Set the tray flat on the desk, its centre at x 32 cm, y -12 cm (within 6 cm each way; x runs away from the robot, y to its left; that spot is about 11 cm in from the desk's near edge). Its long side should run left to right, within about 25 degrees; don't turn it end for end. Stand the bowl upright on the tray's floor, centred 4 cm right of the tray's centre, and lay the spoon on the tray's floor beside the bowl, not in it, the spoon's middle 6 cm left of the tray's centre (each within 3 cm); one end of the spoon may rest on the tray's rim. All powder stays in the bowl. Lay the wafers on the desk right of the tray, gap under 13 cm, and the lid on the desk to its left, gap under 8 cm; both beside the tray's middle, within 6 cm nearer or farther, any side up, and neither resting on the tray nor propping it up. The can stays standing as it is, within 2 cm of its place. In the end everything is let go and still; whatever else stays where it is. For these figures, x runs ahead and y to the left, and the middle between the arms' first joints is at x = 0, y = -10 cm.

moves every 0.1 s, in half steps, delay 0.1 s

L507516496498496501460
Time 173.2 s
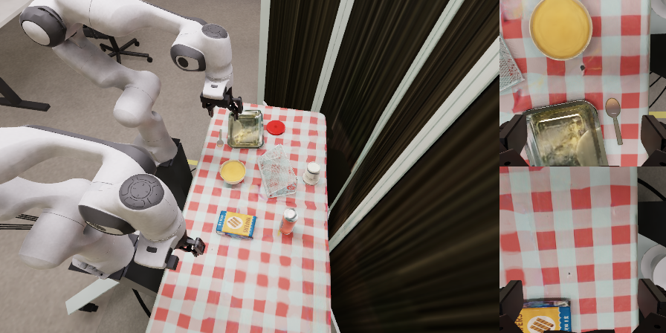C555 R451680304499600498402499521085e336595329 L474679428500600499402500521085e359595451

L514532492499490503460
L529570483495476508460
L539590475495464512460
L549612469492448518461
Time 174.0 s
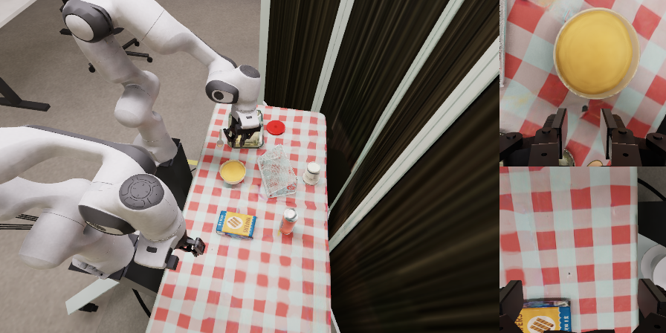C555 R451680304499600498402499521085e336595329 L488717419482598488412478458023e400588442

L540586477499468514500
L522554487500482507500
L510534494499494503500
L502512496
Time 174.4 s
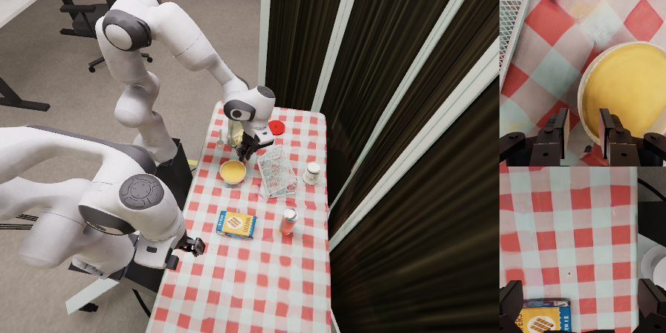C555 R451680304499600498402499521085e336595329 L493730416477596484421472446023e419591440

L501504497
hold
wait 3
L499514498
L496526498
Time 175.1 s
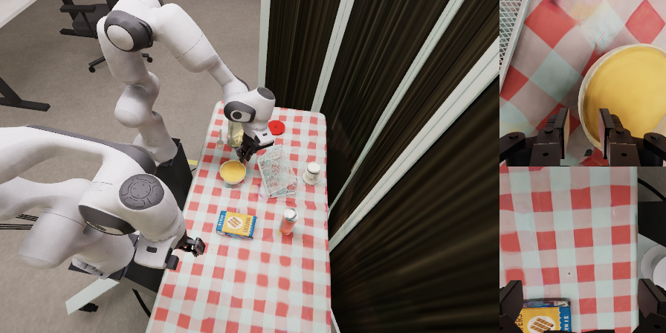C555 R451680304499600498402499521085e336595329 L493731416477596484421472446023e421592439

L494538497
L494538494
L497526495
L498518497
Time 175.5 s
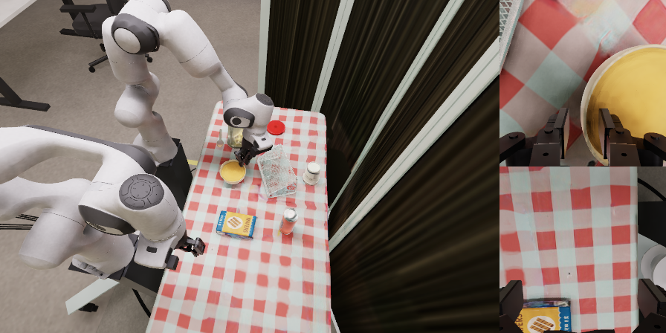C555 R451680304499600498402499521085e336595329 L492739415477596484421472446023e425593438

L499506498500500500476
L499502498500500500476
L499500498500500500480
L500500500500500500489
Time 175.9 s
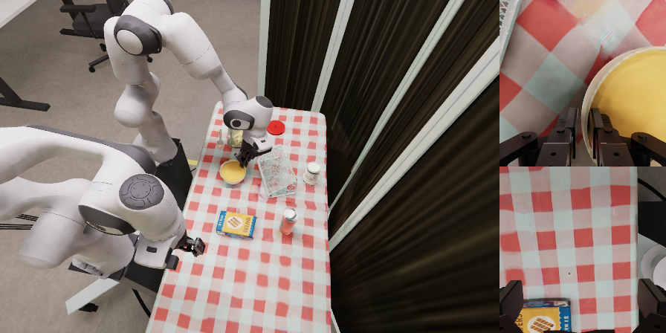C555 R451680304499600498402499521085e336595329 L492739415477596484421472446005e426594438

L500500500500500500495
L500500500500500500495
L500488500500500500495
L500476500
L498458501
L497448502
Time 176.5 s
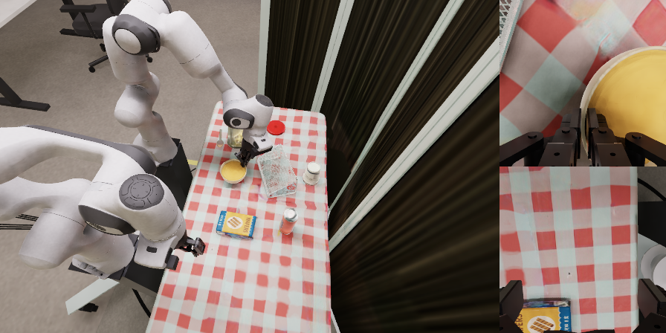C555 R451680304499600498402499521085e336595329 L493735414477596484421472446005e423593438

L497458502
L498472501
L498492501
L499496503
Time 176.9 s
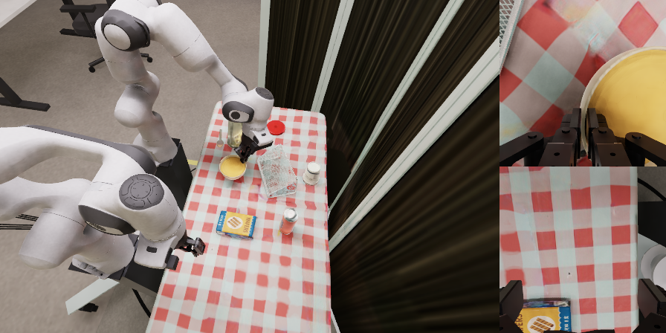C555 R451680304499600498402499521085e336595329 L492730415477596484421472446005e418591439

hold
hold
hold
hold
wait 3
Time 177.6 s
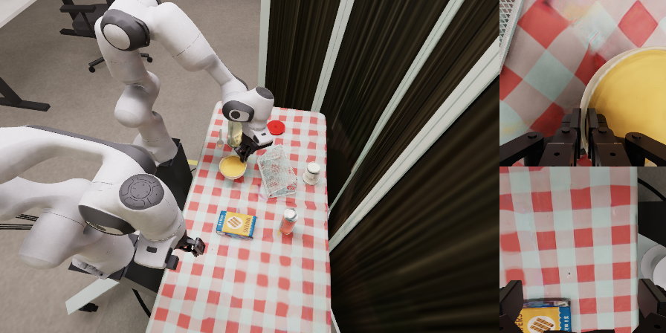C555 R451680304499600498402499521085e336595329 L492729415477596484421472446005e418591440

hold
L504500514
L507500531
L513498562
L518498582
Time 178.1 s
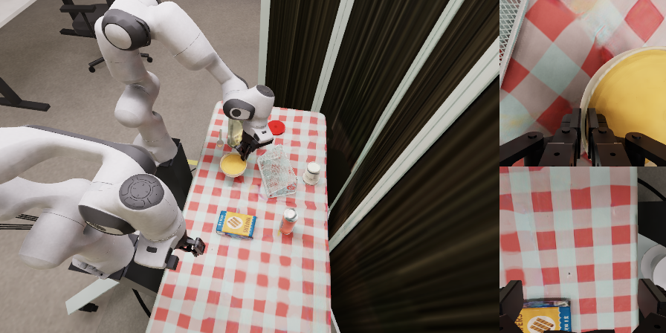C555 R451680304499600498402499521085e336595329 L493729421477596484421472446005e419591441

L524498607
L527500616
L528500623
L529500620
